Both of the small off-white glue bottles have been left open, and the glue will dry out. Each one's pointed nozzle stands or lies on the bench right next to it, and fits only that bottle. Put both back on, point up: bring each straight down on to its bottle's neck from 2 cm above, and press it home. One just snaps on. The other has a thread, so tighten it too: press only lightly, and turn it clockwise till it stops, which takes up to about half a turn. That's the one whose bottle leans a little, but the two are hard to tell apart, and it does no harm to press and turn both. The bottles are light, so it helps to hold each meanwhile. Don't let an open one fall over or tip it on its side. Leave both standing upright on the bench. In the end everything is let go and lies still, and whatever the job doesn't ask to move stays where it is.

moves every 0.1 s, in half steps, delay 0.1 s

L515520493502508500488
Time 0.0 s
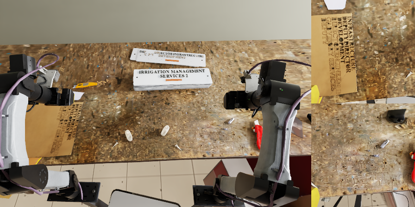C555 R582647354503587549600498497095 L405650359504589546600497497094

L531540487506514500488
L560576475512526499481
L584590471524538498487
L596600474530546496482
L599600484536548493488
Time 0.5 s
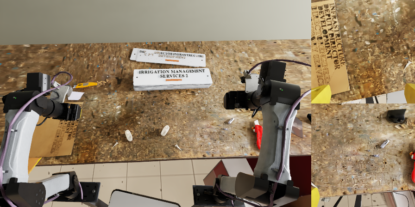C555 R582647354503587549600498497095 L414666351510590543599496484068

L602600494537550491481
L604602495537550489487
L604600497539548487483
L604598497539548485489
L593586502537544483494
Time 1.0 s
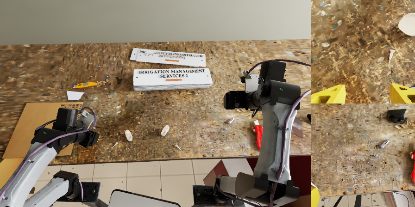C555 R582647354503587549600498497095 L435697341530583546586497449037

L583572507535538481500
L562542521533528481500
L548524524529524484500
L532498527525516486500
L524486524519512488500
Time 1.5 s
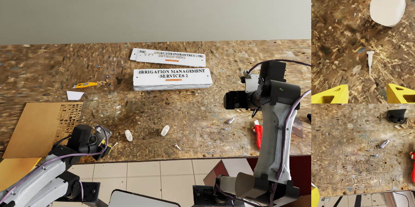C555 R582647354503587549600498497095 L444712339542577548576498435037

L520480518515508491500
L515484513511506493500
L513486507510504495500
L508490505508504495500
L506494503504504496500
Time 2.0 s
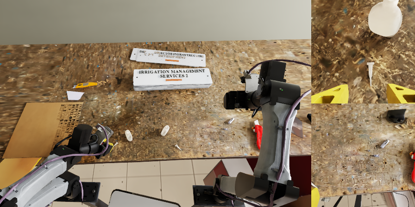C555 R582647354503587549600498497095 L445711341546573551575500433037

L504498502
L504498500
hold
hold
hold
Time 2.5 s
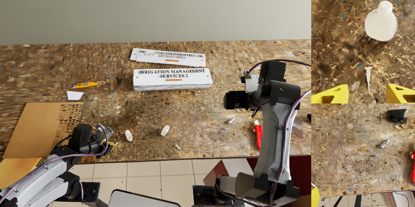C555 R582647354503587549600498497095 L447710342548571551573499432037

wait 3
L508522505
L519540512
L523558516
L524562520
L516546529512494497500
L515530535518494495500
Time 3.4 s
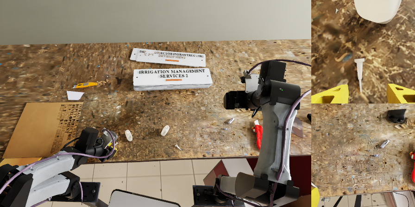C555 R582647354503587549600498497095 L449724340547577544571496430037

L513510537519494492500
L506516520512494497500
L498516504502494500500
L494516497498494502500
L491516493494494504500
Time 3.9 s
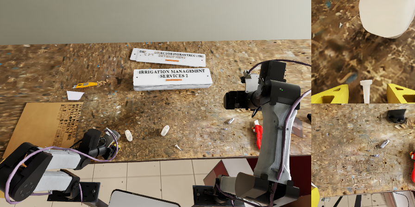C555 R582647354503587549600498497095 L451725345550569552572500430036

L491516491494496504500
L491516491493496507500
L491516491493496507500
L491516491493496507500
L493516491492498505500
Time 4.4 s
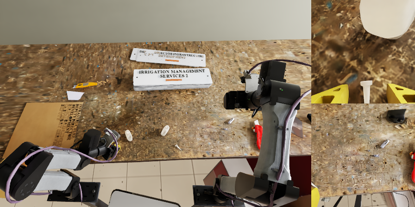C555 R582647354503587549600498497095 L452725345550569553572500431036

L491516491492498505500
L491516491492498505500
L491516491492498505500
L491516491492498505500
L491516489492498505500
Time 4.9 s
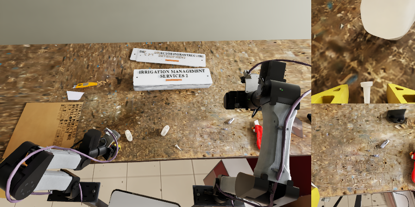C555 R582647354503587549600498497095 L452725346550569553573500431036

L491516489492500505500
L491516489492500505500
L489516487492500505482
L487516483492500505482
L487516483492500505482
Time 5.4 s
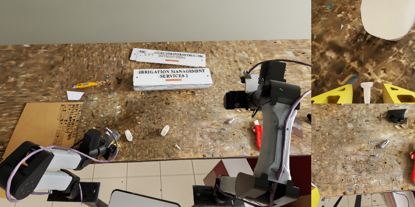C555 R582647354503587549600498497095 L452725346550569553573500431024

L488516481492500505491
L488516481492500505485
L489516483492500505488
L486500481492500505489
L484484479492500505489
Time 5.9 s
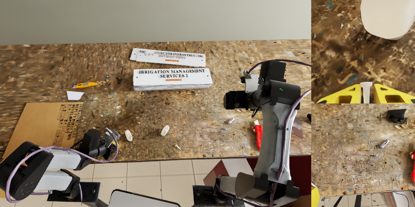C555 R582647354503587549600498497095 L451725345550569553573500431012

L484458481471490494489
L489434491452480482490
L507410507429464468490
L525402510410454457490
L536416503396446454490
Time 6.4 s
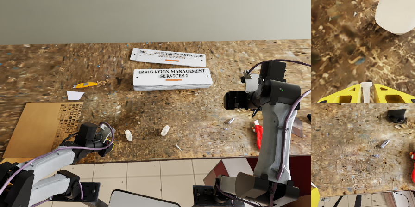C555 R582647354503587549600498497095 L447718344546580540581481445012

L542430499388440455490
L546434498386432457490
L549430506388426461490
L551426514389422467490
L552424520389420471490
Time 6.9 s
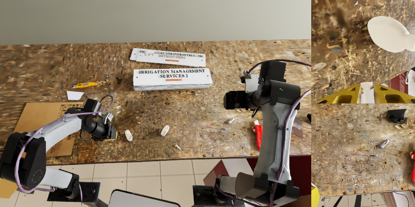C555 R582647354503587549600498497095 L453708346552585500585448509012

L556422523388420477490
L556420525386418479490
L561426529392424485490
L561432531401430486490
L548460524427448488490
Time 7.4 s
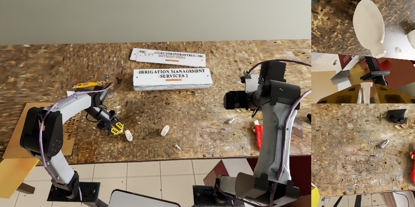C555 R582647354503587549600498497095 L462700351564572473561474575012

L536484517451464488490
L523488512473478490490
L517484515489486489490
L515480515497490488490
L515478515501494488490
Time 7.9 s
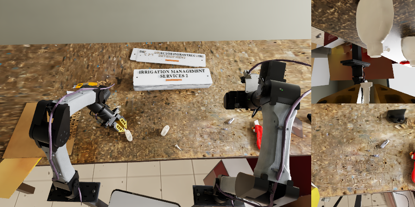C555 R582647354503587549600498497095 L465700352569565467546497589012

L515480515503496488490
L513480515503496488490
L511482515505496490490
L509486513505498492490
L507488511506498496490
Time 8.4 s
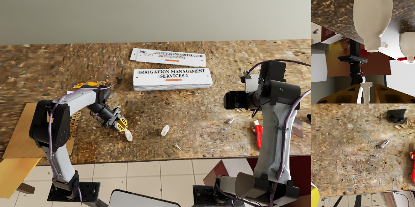C555 R582647354503587549600498497095 L466698352572562467544497590012

L505490510
L502494506
L500496502
hold
hold
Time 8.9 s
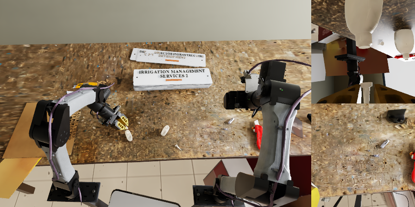C555 R582647354503587549600498497095 L467697354573561469543495590012

hold
hold
hold
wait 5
L506506496
L513508493
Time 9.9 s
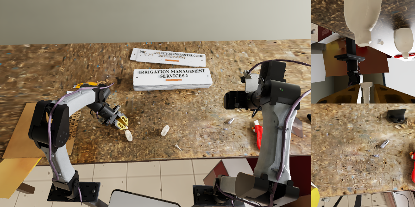C555 R582647354503587549600498497095 L467697354573561469543494590012

L512514495
L507518491
L503522492
L499524492
L500522494
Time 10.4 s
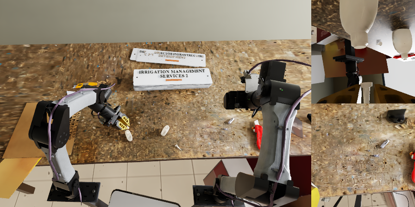C555 R582647354503587549600498497095 L468698354573561471542492590012

L499518492
L501516492
L499516492
L499516492
L499514490
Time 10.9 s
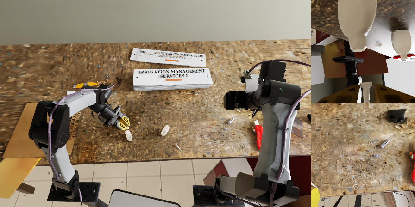C555 R582647354503587549600498497095 L468698354574561471542492590012

L499514492
L500510494
L502508498
L502508498
L500508498
L500506498
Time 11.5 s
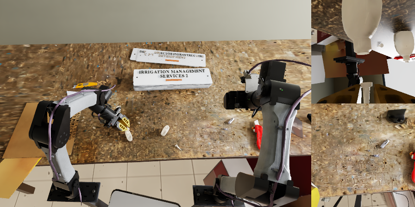C555 R582647354503587549600498497095 L468700353573561470543493590012

hold
hold
hold
hold
R481522494502492502488 L500504500
R461546489504482502488 L500506500
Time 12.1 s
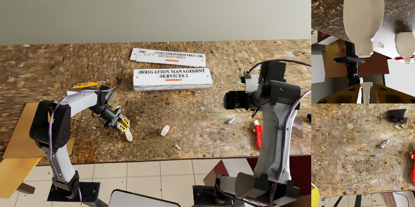C555 R582647354503587549600498497092 L468700353573561470543494590012

R428584478510466503481 L500510500
R400598478518452504488 L500510500
R388608481527444506482 L500510502
R385606491531440507487 L500510502
R386608499533440509481 L500510502
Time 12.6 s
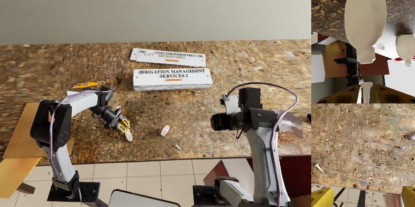C555 R566670345488587548598502520063 L468702353573561469543494590012

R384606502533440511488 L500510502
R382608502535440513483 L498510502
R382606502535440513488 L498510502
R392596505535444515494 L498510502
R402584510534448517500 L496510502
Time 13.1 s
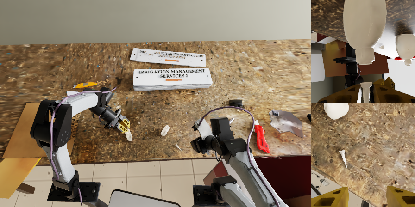C555 R545700337465582545582505556036 L469702353574560469543494590012

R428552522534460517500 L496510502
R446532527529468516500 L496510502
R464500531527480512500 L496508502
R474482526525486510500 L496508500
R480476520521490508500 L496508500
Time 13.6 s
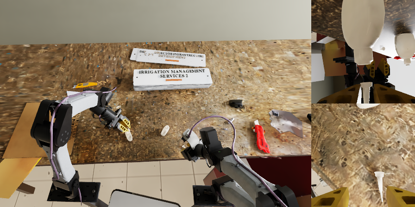C555 R535715337452576543570504571036 L469702353574560469542493590012

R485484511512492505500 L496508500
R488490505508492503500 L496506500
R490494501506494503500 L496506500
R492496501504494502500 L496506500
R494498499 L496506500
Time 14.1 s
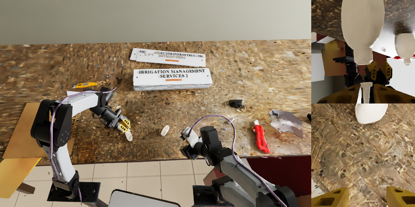C555 R534713339449572546568501573036 L469702353574559469542493590012

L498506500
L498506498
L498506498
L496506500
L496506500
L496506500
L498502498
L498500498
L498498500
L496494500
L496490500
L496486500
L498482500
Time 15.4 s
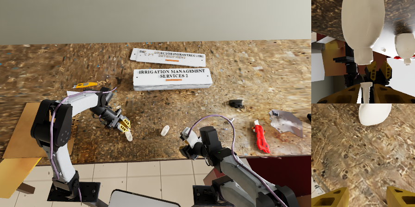C555 R533712339448572546567501575036 L469702353574559469542494590012

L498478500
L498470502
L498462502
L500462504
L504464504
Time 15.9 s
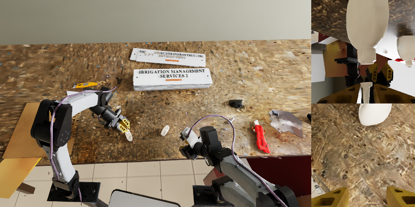C555 R533712339448572546567501575036 L468702353572561468543496590012

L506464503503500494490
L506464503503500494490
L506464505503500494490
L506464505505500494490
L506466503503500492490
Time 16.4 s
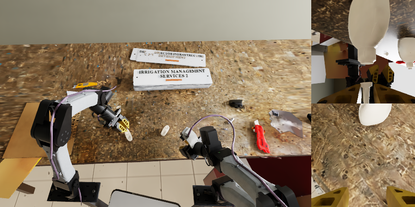C555 R533712339448572546567501575036 L468702353571563468543497590012

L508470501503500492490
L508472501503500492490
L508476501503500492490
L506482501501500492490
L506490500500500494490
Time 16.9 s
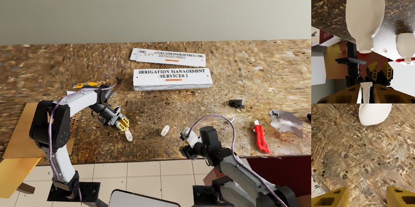C555 R533712339448572546567501575036 L468698353571563469544495590012

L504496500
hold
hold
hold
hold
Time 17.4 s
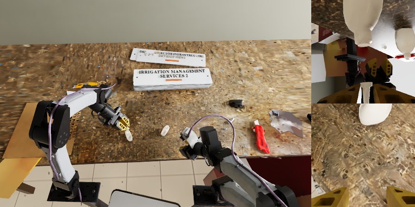C555 R533712338448572546567501575036 L468697353573561469543494590012

L489500509
L479498516500498500490
L481504512
L484514505
L492522499
L496524496494500502490
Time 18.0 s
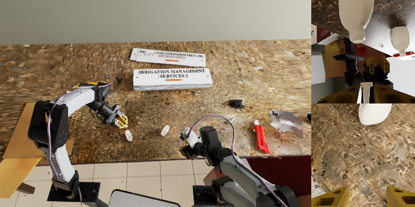C555 R533712338448572546567501575036 L467696355574561471543491590012

L496524496494500502490
L496524496494500502490
L496524496494500502490
L496524496492500503490
L496524496492498503490
L496522496494498502490
L498516496
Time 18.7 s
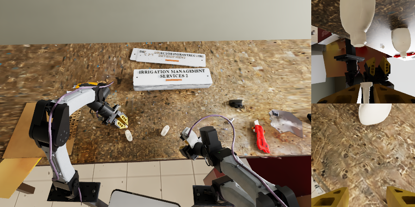C555 R533712338448572546567501575036 L466697355573561470543492590012

L498508500
L498504502
hold
hold
hold
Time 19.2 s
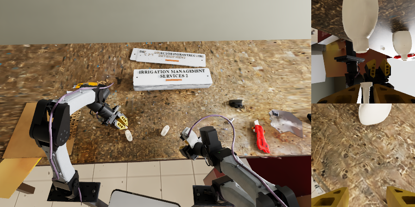C555 R533712338448572546567501575036 L466698355573561470543493590012

hold
L500504496
L502506496
L502508496
L502508498
L502508500
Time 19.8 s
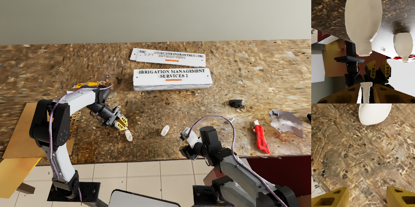C555 R533712338448572546567501575036 L466700354573561470542494590012

L502508500
L502510500
L502510500
L502510500
L502510500
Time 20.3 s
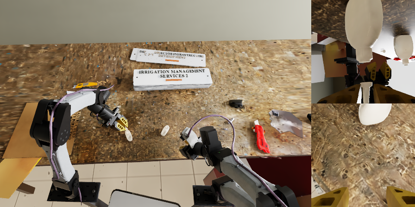C555 R533712338448572546567501575036 L466701354573561470542494590012

L502506500
L502504500
hold
hold
L502506498
L502512498
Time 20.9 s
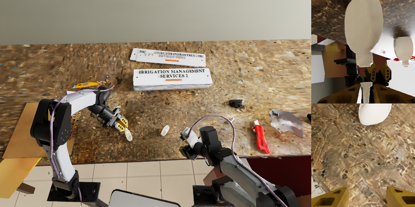C555 R533712339448572546567501575036 L466702354573561470542494590012

L502516498
L502518500
L488544499501504514490
L474570498502506526490
L459588493503510538490
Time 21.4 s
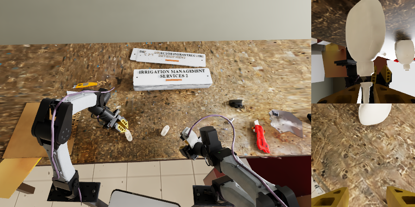C555 R533712339448572546567501575036 L466705354574560469542494590012

L445610491504512550490
L445606491504512550490
L445604489504512550490
L463566493505508534490
L480538496504506520490
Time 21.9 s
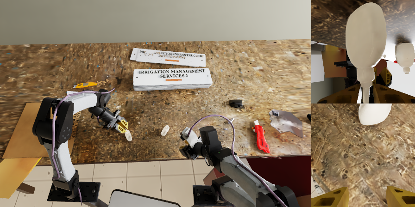C555 R533712339448572546567501575036 L466706354574560469542495591012

L492516497503504510490
L504492500502502498490
L502494502
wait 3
R502476500
R504452500
R546448496
R591464486
R608516473490500499500
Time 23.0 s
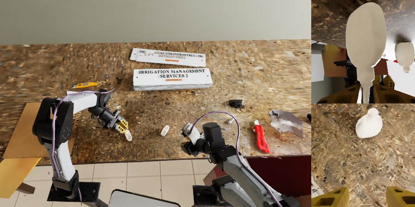C555 R537703341449569551569498573036 L466706354574560469542495591011

R581552457488488499500
R528564456488478503500
R499566462492476505500
R483548469495480506500
R486526481500488506500
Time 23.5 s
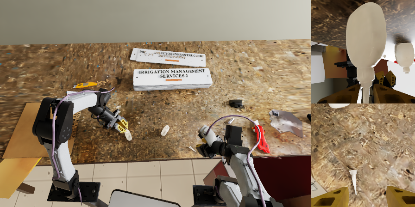C555 R552710339451573548570500571036 L466706355573561469543494590011

R489508491502492506500
R491508491502496506500
R491510489499496506500
R493512489499498506500
R495510488
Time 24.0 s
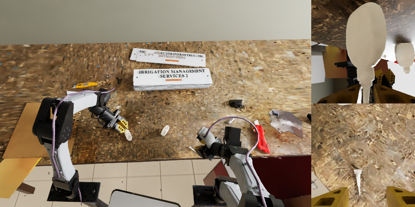C555 R551711338449572547567499574036 L466706355573561469543494590011

R495508492
R498502496
hold
hold
hold
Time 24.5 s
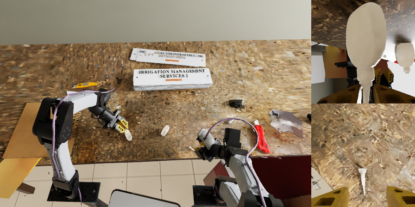C555 R550712337447571546567501574036 L466706355573561469543494590011

hold
R488516505498496498500
R477530510498490498500
R473548514500488498500
R481560516500490498500
R492554519504496498500
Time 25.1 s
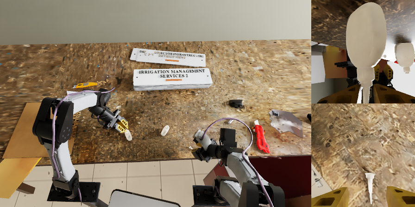C555 R547718336443572541561504579036 L466706355573561469543494590011

R498546524510500497500
R500530526512500497500
R502522522512502497500
R503516514506502496500
R504514504500504496500
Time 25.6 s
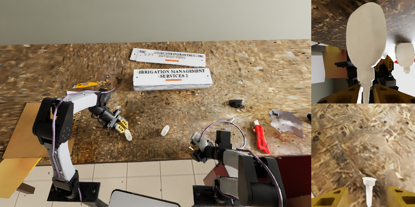C555 R545725339442570542559502580036 L466706355573561469543494590011

R506514498496504494500
R505514494494504495500
R505514494494504495500
R505514494494504495500
R505514494494504495500
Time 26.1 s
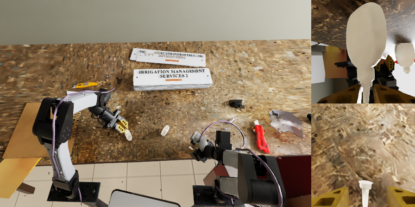C555 R545725340442569543559500580036 L466706355573561469543494590011

R505514492494504495500
R505512492494502497500
R505512490494502497500
R505512490494502497500
R505512490494502497500
R505512490494502497500
R505512490494502497482 L500498500502500500514
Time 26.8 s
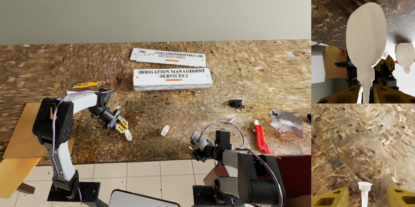C555 R545725340442569543560500580036 L466706354573561469543494590011

R505514490494502497482 L498498500502500500511
R505514490494502497482 L498498500502500500523
R505512490494502497491 L496498500502500500514
R505512490494502495485 L477480510502500502508
R507514489494502495488 L457462518
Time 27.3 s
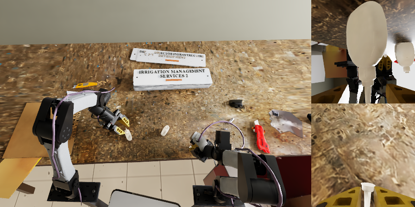C555 R545725340442568543560500580012 L466706354573561469543494590035

R505490490494502495490 L464428499525516506500
R505466492494502495490 L474408474547532510500
R494434499463518515490 L507412439576552518500
R477402514435530539490 L536422427598566520500
R456394532410544558490 L551454432608570523500
